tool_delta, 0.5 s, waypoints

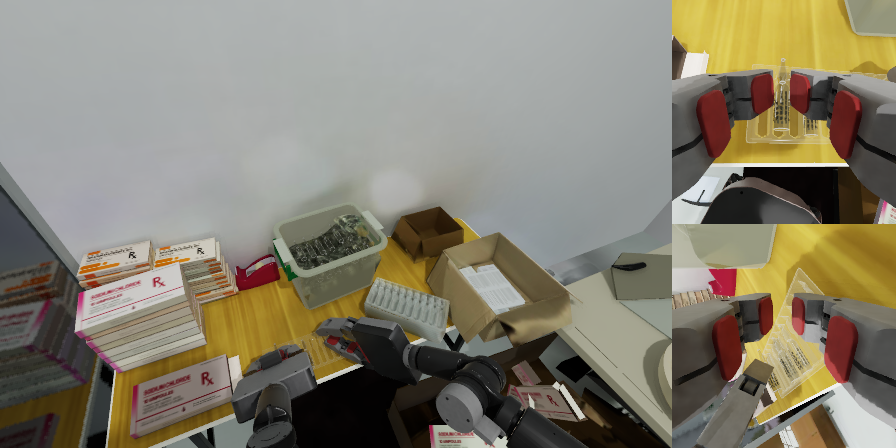R -20 777 437, -66 57 49, 46 82 -33, 29. L -139 777 380, -16 76 63, 93 -10 35, 17. Base. Camera 814, 1 66 75, 100 -1 0

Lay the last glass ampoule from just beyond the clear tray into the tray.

R500500500499501501501 L497500503500499500508 B500500500
